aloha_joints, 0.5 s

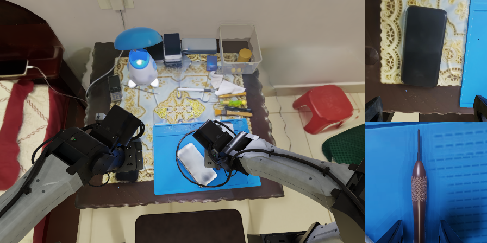R joints 42 101 57 -35 11 45, 270 -110 14, 27 -2 -96, -7 -100 0, 33. L joints -35 83 67 -63 -9 -38, 247 166 131, 24 2 -97, 5 -100 -1, 81. Camera 74 15 731, 41 -3 -91, -6 -100 0
[-0.615, 1.449, 1.164, -1.097, -0.154, -0.655, 0.83, 0.733, 1.756, 0.992, -0.610, 0.195, 0.787, 0.34]

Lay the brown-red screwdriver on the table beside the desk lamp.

[-0.615, 1.449, 1.164, -1.097, -0.154, -0.655, 0.83, 0.737, 1.768, 1.002, -0.623, 0.197, 0.791, 0.14]
